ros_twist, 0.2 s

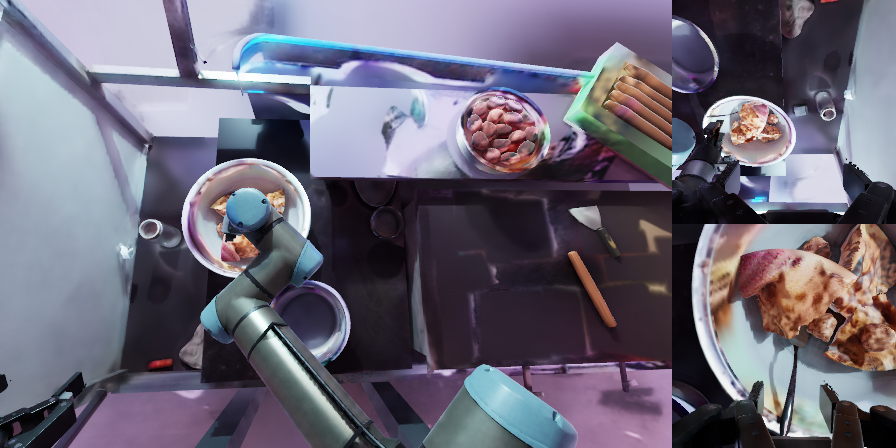R 614 125 164, 0 0 -100, 99 -12 0, 51. L 373 359 543, 47 -3 -88, 3 100 -1, 88. Camera 473 18 993, 22 -8 -97, -2 -100 8

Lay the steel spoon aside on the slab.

right_twist: {linear: {x: 0.010, y: -0.006, z: -0.047}, angular: {x: -0.17, y: 0.03, z: -0.18}}
right_gripper: {position: 0.026}
left_twist: {linear: {x: 0.000, y: 0.000, z: 0.000}, angular: {x: 0.00, y: 0.00, z: 0.00}}
left_gripper: {position: 0.088}
